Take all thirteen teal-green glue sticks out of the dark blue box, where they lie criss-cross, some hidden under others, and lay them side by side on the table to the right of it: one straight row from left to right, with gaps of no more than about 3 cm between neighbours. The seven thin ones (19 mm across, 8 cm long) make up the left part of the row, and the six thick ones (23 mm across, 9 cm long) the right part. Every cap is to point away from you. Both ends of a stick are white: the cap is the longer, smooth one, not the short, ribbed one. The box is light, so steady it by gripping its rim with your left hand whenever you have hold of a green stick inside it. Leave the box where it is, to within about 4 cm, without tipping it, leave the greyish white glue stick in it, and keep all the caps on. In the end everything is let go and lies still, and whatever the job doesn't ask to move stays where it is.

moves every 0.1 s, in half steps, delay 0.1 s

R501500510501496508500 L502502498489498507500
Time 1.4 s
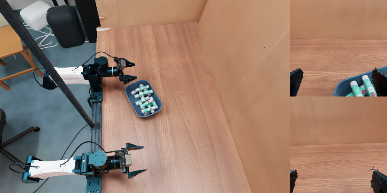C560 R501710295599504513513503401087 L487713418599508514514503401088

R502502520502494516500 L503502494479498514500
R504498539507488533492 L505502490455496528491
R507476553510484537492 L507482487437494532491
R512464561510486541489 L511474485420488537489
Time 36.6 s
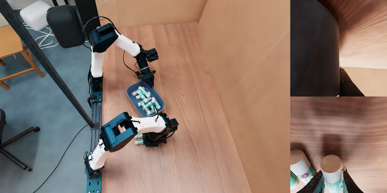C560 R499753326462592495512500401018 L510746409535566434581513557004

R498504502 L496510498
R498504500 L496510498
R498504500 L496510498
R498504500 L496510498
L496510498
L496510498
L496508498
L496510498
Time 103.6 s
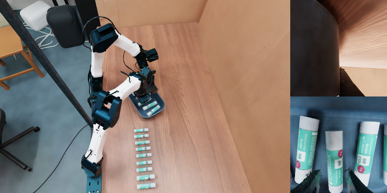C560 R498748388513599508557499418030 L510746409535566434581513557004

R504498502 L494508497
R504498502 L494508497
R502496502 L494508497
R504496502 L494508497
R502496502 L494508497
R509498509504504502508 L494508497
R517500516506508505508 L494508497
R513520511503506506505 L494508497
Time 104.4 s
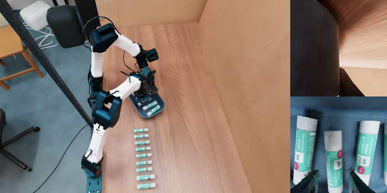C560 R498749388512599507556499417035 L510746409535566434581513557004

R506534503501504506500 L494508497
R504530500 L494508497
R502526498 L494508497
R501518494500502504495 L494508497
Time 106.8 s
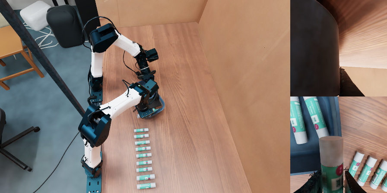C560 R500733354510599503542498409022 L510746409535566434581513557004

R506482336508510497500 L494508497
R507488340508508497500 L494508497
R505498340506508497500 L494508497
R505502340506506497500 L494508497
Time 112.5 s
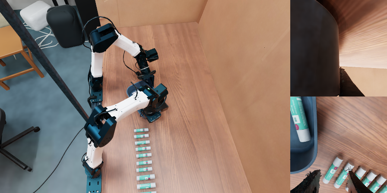C560 R509732354508600497560493420030 L510746409535566434581513557004

R528528631493486487500 L494508497
R525550577495494489500 L494508497
R523566532497500492500 L494508497
R522554502499504492500 L494508497
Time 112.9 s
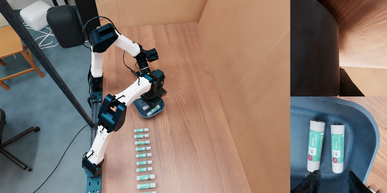C560 R510740375511599495567489427030 L510746409535566434581513557004

R515548487494504495500 L494508497
R512532483494504497500 L494508497
R511518485494504497500 L494508497
R511508487494504497500 L494508497
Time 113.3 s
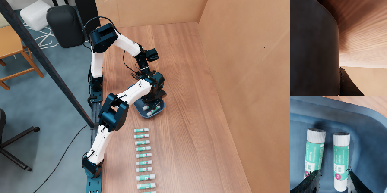C560 R511747375512599496567488427030 L510746409535566434581513557004

R511504491496504496500 L494508497
R511504491496504496500 L494508497
R511504489496504498500 L494508497
R513504489496504498500 L494508497
R511504489496504498500 L494508497
R511504491496504498500 L494508497
R511504491496504498500 L494508497
R511504491496504498500 L494508497
R511504489496504498500 L494508497
R511504491496504498500 L494508497
R509502491 L494508497
R509502493 L494508497
R509500493 L494508497
R509500493 L494508497
R511500493 L494508497
R509500493 L494508497
R509500493 L494508497
R509500493 L494508497
R509500493 L494508497
R511500493 L494508497
R509500493 L494508497
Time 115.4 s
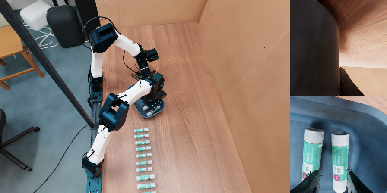C560 R511747375513599495567488427030 L510746409535566434581513557004

R509500495 L494508497
R509500495 L494508497
R509500495 L494508497
R526502499496502500500 L494508497
R544504502494500501500 L494508497
R540522500494500499500 L494508497
R527538495496500500500 L494508497
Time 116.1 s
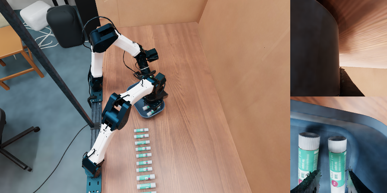C560 R513750375511599492566487427030 L510746409535566434581513557004

R513532493 L494508497
R507528495 L494508497
R505520490496498500495 L494508497
R505512490496498500495 L494508497
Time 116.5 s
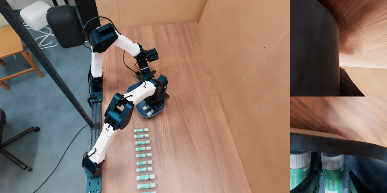C560 R515754375511599491566486426029 L510746409535566434581513557004

R505508490498498500490 L494508497
R505506492498498500490 L494508497
R505506492498498500490 L494508497
R505506492498498500495 L494508497
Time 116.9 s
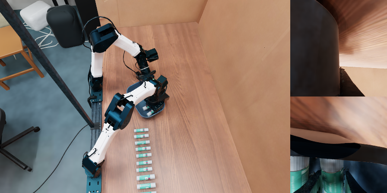C560 R515755375511599491566486427022 L510746409535566434581513557004

R505506492498498500495 L494508497
R510470499502498496495 L494508497
R516434506507498493505 L494508497
R515412508511498493500 L494508497
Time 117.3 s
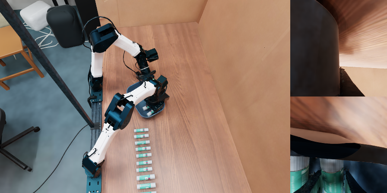C560 R515754374510599490567486427022 L510746409535566434581513557004

R519390512515500491500 L494508497
R519362510521500490500 L494508497
R517336510525498490500 L494508497
R520354462523486492500 L494508497
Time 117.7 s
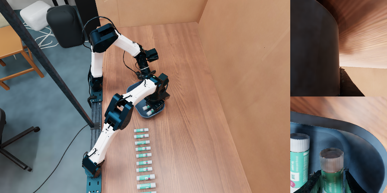C560 R515746373509599489567486427022 L510746409535566434581513557004

R524386414518474496500 L494508497
R523428362508462499500 L494508497
R527458344502454500500 L494508497
R523476343500446502500 L494508497
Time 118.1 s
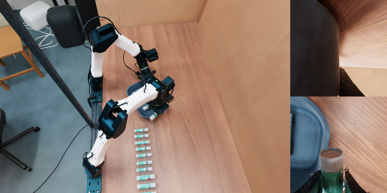C560 R519734357510599495573489432022 L510746409535566434581513557004

R521480347502442502500 L494508497
R520484351504440502500 L494508497
R520486351506438503500 L494508497
R520490355506438501500 L494508497
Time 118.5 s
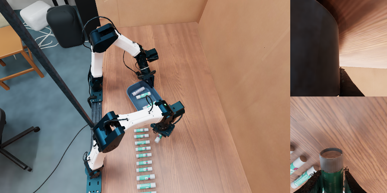C560 R524736328505600494586492449022 L510746409535566434581513557004

R520494355506436501500 L494508497
R520502357506436505500 L494508497
R522512357505434507500 L494508497
R531510366506438503500 L494508497
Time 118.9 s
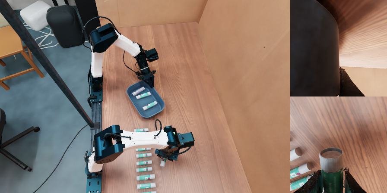C560 R528739301501600496595498470022 L510746409535566434581513557004

R536512375504440502500 L494508497
R522536420506452503500 L494508497
R510552459506462503500 L494508497
R501552492506474501500 L494508497
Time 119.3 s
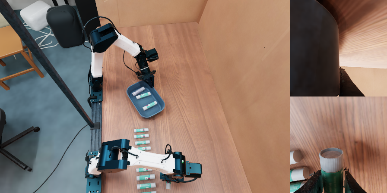C560 R531744280499600497600501491022 L510746409535566434581513557004

R489554507506484505500 L494508497
R493542513506492503500 L494508497
R496532516508496501500 L494508497
R499518514508498501500 L494508497
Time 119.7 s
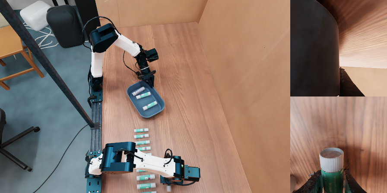C560 R531753279498600497600502498022 L510746409535566434581513557004

R499508514506498501500 L494508497
R499502512506498501500 L494508497
R499500510506498501500 L494508497
R499500510506498501500 L494508497
R499500510 L494508497
R499500510 L494508497
R499500510 L494508499
